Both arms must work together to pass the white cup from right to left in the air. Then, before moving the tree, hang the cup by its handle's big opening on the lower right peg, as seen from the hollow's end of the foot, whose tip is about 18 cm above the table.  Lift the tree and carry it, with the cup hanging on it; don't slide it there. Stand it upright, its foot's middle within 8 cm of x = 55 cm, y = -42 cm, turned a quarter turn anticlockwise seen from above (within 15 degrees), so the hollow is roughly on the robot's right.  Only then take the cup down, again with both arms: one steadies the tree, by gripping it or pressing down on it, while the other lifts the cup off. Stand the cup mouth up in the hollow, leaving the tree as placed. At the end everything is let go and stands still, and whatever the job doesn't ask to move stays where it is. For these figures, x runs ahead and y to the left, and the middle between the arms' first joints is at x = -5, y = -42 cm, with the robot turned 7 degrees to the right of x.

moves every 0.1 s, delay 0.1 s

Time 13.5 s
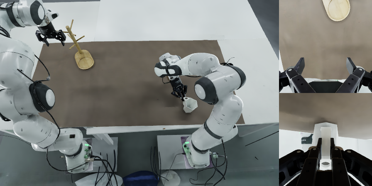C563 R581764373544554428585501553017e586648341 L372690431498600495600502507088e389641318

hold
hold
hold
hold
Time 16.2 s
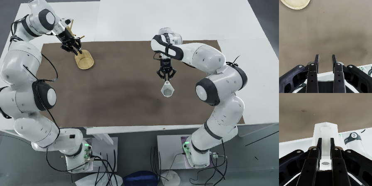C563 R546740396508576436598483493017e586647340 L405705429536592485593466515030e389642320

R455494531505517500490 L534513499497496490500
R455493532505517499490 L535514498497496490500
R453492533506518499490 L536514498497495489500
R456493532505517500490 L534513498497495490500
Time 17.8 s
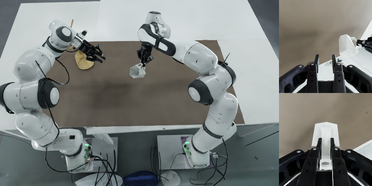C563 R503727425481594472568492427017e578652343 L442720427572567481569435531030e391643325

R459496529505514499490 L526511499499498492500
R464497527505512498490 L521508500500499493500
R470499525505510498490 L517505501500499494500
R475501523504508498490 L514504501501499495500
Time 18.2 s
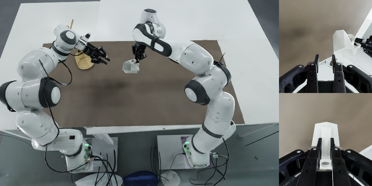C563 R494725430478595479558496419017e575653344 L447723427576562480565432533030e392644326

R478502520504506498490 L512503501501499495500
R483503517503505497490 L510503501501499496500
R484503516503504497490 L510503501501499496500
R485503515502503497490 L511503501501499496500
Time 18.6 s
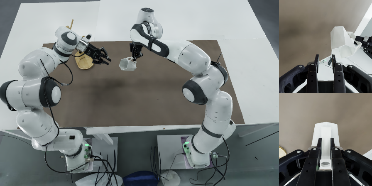C563 R490723433477596484552499415017e573655345 L449724427578560480563430534030e392644327

R484503515502503498490 L512503502501499496500
R484504514503503498490 L512503501501499496500
R484504514503504498490 L512504502502499497500
R486505512502503498490 L510503502502499497500
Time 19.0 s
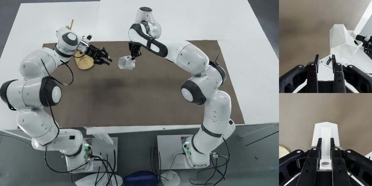C563 R488723435477596487549500413017e572656346 L451724427579558480561429534030e392644327

R489505510501501498490 L508502501502499498500
R491506509 L506501501
R492506508 L506500501
R492506507 L506500501
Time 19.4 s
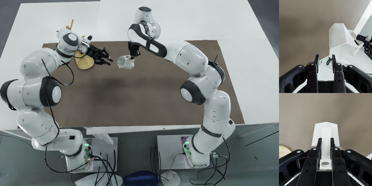C563 R487723436476596488548501412017e571657346 L452725427579558480561429534030e392644327

R492506507 L506500501
R492504506 L505501501
R494501505 L503500500
R497497503
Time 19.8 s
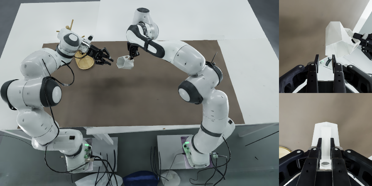C563 R485725437478597488548500412017e569658347 L453725427580557481560427534030e392644327

R500495501
R502494500
R503496499
R502499498
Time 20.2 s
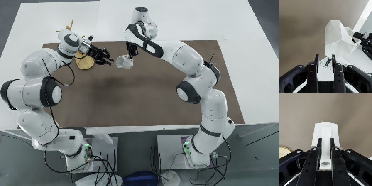C563 R484724438478597488548500412017e568660348 L453725427580557482560427534030e392644327

R502500497
R501501497
R501501497
R501501497
R501501497
R501501497
R501501497
R501500498
R501499498
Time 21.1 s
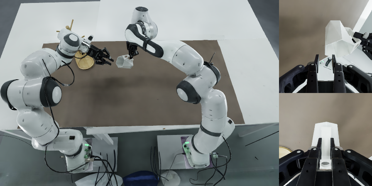C563 R484724438479597488548500412017e568660348 L453725427580557482560427533030e392644327

R501499498
R501498499
hold
hold
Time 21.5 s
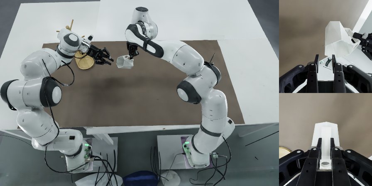C563 R485724438479597488548500412017e568659348 L453725427580557482560427533030e392644327

hold
hold
R498501501
R498501501
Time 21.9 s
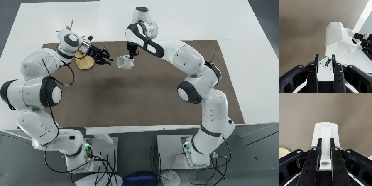C563 R485724437479597488548500412017e568659348 L453725427580557482560427534030e392644327

R498501501 L505503499500501500500
R499501502 L510506499
R499501502 L518511498500502500500
L522514499
L522514501500502500500
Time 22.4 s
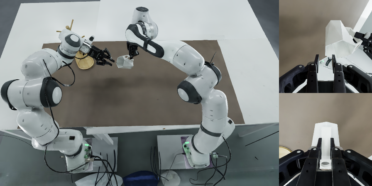C563 R485724438478597488548500412017e568659348 L456726426580557481560427533030e393644327

L520515502
L517515503
L514514504
L513513504
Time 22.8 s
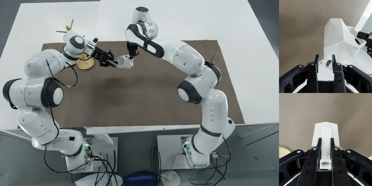C563 R485724438478597488548500412017e568659348 L460728424579558480561428532030e394644327

L512512504
L512511504
L512511505
L512511505
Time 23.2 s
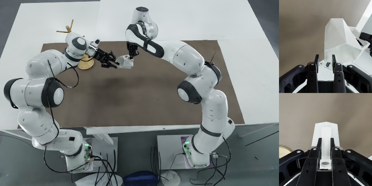C563 R485724438478597488548500412017e568659348 L463730424579558480561428533030e395645328

L510510505
L508509506
L506507506
L505506507
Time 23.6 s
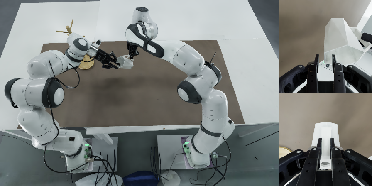C563 R485724438478597488548500412017e568659348 L464731423579558480561428533030e395645328

L505506507500501499470
L505506507500501499470
L505505507500500499472
L504503507500500499489
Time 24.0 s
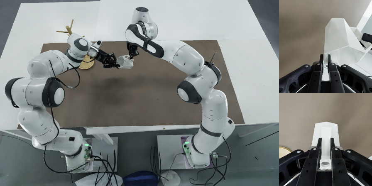C563 R485724438478597488548500412017e568659348 L465733424580557480560428533004e395645329

R498499499 L503500505
R497498498 L502499503
R496498497 L501498502
R496498497 L501498501
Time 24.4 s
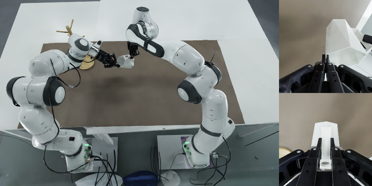C563 R485724439478597489547500412017e569659348 L465733425580557480560427533003e395646330

R496498496 L501498501
R496498496 L501498501
R496498496 L501498500
R496498496 L501498500
R496498496 L501498500
R496498496 L501498500
R496498496 L501498500
R496498496 L501498500
R496498496 L501498500
R496498496 L501498500
R496498496 L501498500
R496498496500499500534 L501498500
R496498496500499500534 L501498500
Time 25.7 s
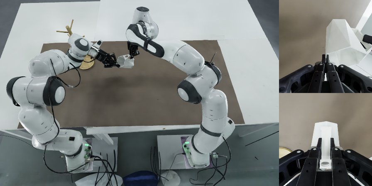C563 R485724439478597489547500412017e568659348 L465733425580557480560427532003e395646331

R496498496500499500534 L501498500
R499498498500500500524
R505499503500501499512 L497500499
R508499505 L495501499
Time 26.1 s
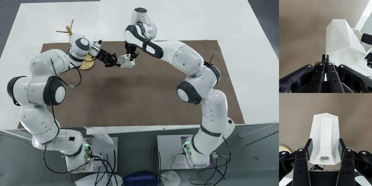C563 R482724436478597488549500413050e568659348 L467733426580557480560426531003e395646331

R508499505 L495501498
R507500504 L496501498
R504500502 L496501498
R502500500 L497501497
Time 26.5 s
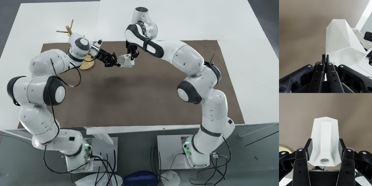C563 R484724438478597489548501412050e568659348 L466733426580557480560427532003e395646331

L498501497
R500500498 L499501496
R502490500 L500500496
R505479502 L500499497
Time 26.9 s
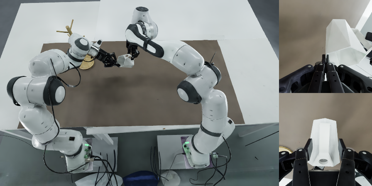C563 R485724438478597488548500412050e568659348 L465733426580557480560427532003e395646331

R513468502503497500500 L497499503500497499497
R520462501506494501500 L493500508500494498497
R520469500506493501500 L493500510501493498497
R527483492509488501500 L488500521502487495497
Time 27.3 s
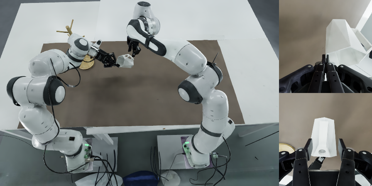C563 R488713439477597491550504414050e571657346 L464734427580556481559427534003e395646331

R532499486513483501500 L484500530503482493497
R537513481516480502500 L479501537505477491497
R540520476517479502500 L474503540506475491497
R543521471518478502500 L473503540507475491497
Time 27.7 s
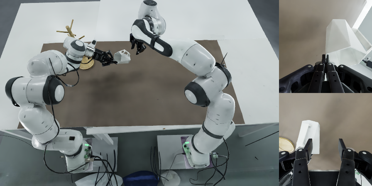C563 R494711439476597499562514423050e576651340 L459735435586552496548423543003e394646331

R544521469518478502500 L472503539507475491497
R544520468519477503500 L472502539507475492497
R544520468519478503500 L472502540507475492497
R543520469519478503500 L472502540507475492497
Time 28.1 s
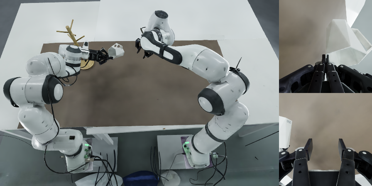C563 R506716434471595511578530445050e587642325 L449736449587542525526417550003e392646331

R541519469519478503500 L471503541506475492497
R539518470518478504500 L471506542506475493497
R538518470518478505500 L471508543506475493497
R538517471518479506500 L471509544506475493497
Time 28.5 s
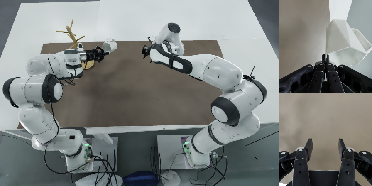C563 R515721429467592519586538467050e595638315 L442736459582533546507414550003e392646332

R538517472519479505500 L471510544505475493497
R537516472518480505500 L470510545505475493497
R534514471518481505500 L470509547505475494497
R526511475515485504500 L471508547505475494497
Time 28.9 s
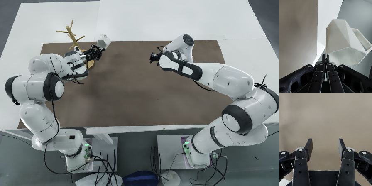C563 R526725425458587526589545493050e602637306 L433738470570524568486412546003e391648335

R519508479511489504500 L474508545504477495497
R512505483508493503500 L480508537503482497497
R506502488506496503500 L485508532503485498497
R503501491504498502500 L488506528502487498497
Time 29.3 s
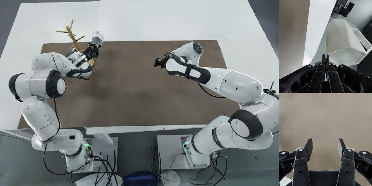C563 R532728421452583529588548508050e608637301 L423739482553516583469412536003e391651340

R502501493503499502500 L491506525502489499497
R502502494503499502500 L493506522501490500497
R502502494503499502500 L494506519501492500497
R502502494503499502500 L496506516501493501497
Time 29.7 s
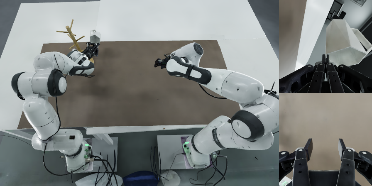C563 R532728420452583529587548510050e609637300 L420739486546512588462413532003e391653343

R502501494 L496506515501494501497
R502500495 L496505515501494501497
R501498497 L495505515501493501497
R500498499 L496505514501494502497
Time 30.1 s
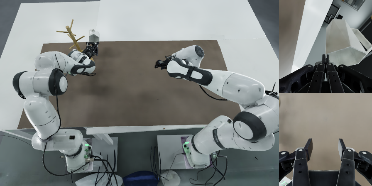C563 R533728419451581530587549511050e610637299 L419739488542511590459413529003e391654344

L498506512500495502497
L499506509500497502497
R500501502 L500505508500497503497
R500502502 L500505507500498503497
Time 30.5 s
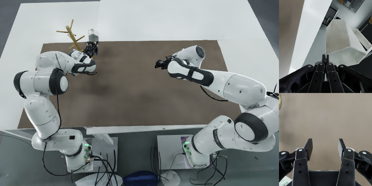C563 R533728418450581531586549511050e611638299 L418740490540510591458414528003e392655345

R500501502 L500505507500498503497
R500502502 L500505507500498503497
R499501502 L500504506
R499501502 L501503504
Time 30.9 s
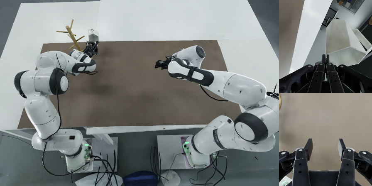C563 R533728419450581531586549511050e611638299 L418740491538511592459413527003e392655346

R499501502 L500502503
R499501502
R499501502
R499501502
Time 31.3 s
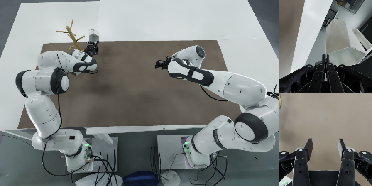C563 R533728419450581531586549511050e611638299 L418741492538511592460412527003e392656347

R499501502 L499499499
R499501502
L500499498
L500499498
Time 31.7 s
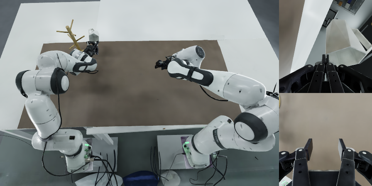C563 R533728419450581530587549511050e611637299 L418741492538511592460412527003e392656347

R499499502 L500499498
R499498502 L500499498
R499498501 L500499498
R500499501 L500499498
L500499498
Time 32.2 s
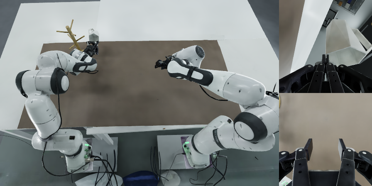C563 R533728419450581531587549511050e611637299 L418741492538511592460412527003e392656347

L500499498
L500499498
L500499498
L500499498
L494502495499500499497
L487505491
L478508487499500498497
L472509485
L471508485
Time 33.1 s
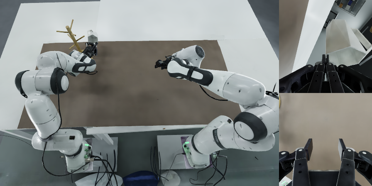C563 R533728419450581531587549511050e610637299 L413744490536513593460413527003e391656347

L473508485
L476507487500503498497
L479507488499503498497
L480506488499503498497
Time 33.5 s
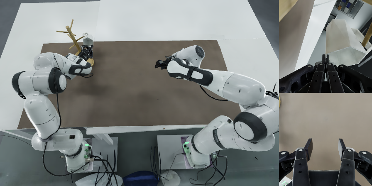C563 R533728419450581531587549511050e610637299 L404748487534513593460412527003e389655346

L482506489499503498497
L488503491500504497497
L491504492499505499497
L493504492499506501497
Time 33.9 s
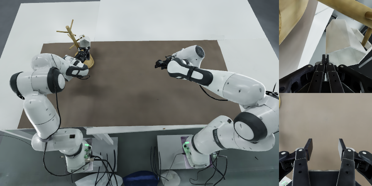C563 R533728419450581531587549511050e610637299 L398750485534513593461412527003e387655346

L494505493499506501497
L494505494498506502497
L495505495498506503497
L496506496498505503497
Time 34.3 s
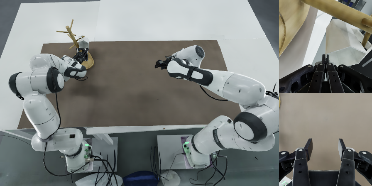C563 R533728419450581531587549511050e610637299 L395752484536516592466411529003e386655346

L496506496498505503497
L497507496497505504497
L498506497497505503497
L499505498498504502497
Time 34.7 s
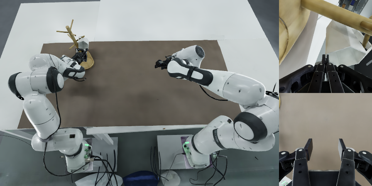C563 R533728419450581531587549511050e610637299 L394753483537518591469410530003e386655346

L500503499498503500497
L501502500498503500497
L501502500498503500498
L501502500498503500498
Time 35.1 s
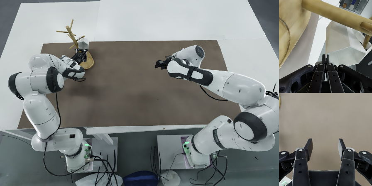C563 R533728419450581531587549511050e610637299 L394754483538519590471409531003e386655346

hold
hold
hold
L502501502
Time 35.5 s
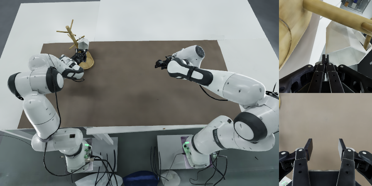C563 R533728419450581531587549511050e610637299 L393754482540520590472410533003e385655346

L502501501
hold
hold
hold
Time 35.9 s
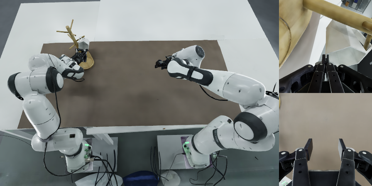C563 R533728419450581531587549511050e610637299 L394754482540520589471410533003e385655346

hold
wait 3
L500501501500500500527
L500501501500500500527
L500501501500500500527
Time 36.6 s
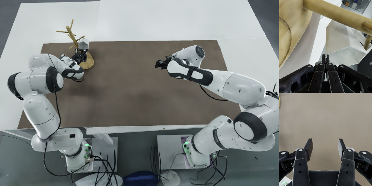C563 R533728419450581531587549511050e610637299 L394754483540520589471410533010e385655346

L500501501500500500513
hold
hold
hold
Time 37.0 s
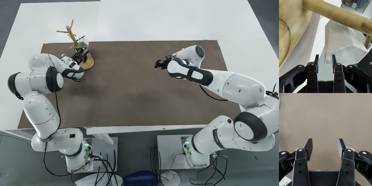C563 R533728419450581531587549511050e610637299 L394754483540520589471410533030e385656346

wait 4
L495497490
L490495480
L484489468500502502500
L480481457501503504500
L480474454502504505500
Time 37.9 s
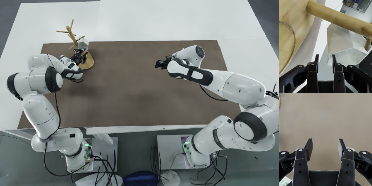C563 R533728419450581531587549511050e610637299 L390755479541522589474410535030e384654344

L483465459502507510500
L488460465502511515500
L491457473502513518500
L490458479502513520500
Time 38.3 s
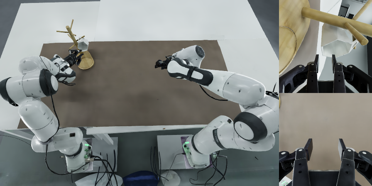C563 R533728419450581530587549511050e610637299 L386748472546527585488407535030e383649337

L491460482501513521500
L490462485501513521500
L490462487501513521522
L490463489502513521522
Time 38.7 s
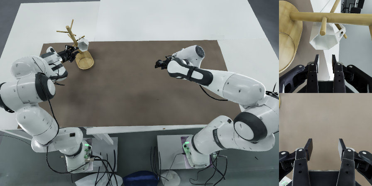C563 R533728419450581530587549511050e610637299 L382736468552540576519408535032e384645328

L490463489502513521520
L490464489502513521507
L490464489502513521500
L490464488502514521500
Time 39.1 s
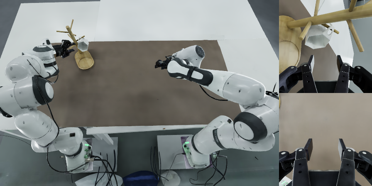C563 R533728419450581530587549511050e610637299 L379726466552552568545416530052e385643323

L490464488502514521500
L491465488501514521500
L493466490501515520500
L495468492501515519500
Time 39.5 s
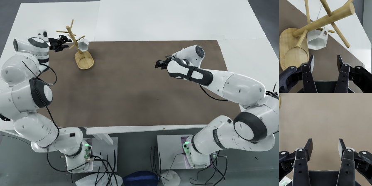C563 R533728419450581530587549511050e610637299 L375716465546564561568430522052e385642320

L495471496501516519500
L496474500500516520500
L496477506500516520500
L497479512499515520500
